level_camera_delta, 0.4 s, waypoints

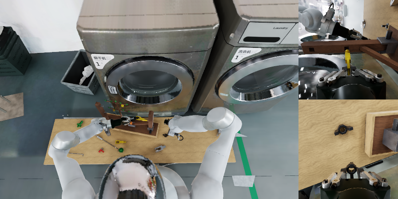R 117 1302 489, -11 91 40, -95 -22 23, 25. L -108 1175 478, 97 4 25, -3 100 -1, 6. Camera 1491, -2 88 47, 100 2 0

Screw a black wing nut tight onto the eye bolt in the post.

R483448451527482537475 L500500500500500500494
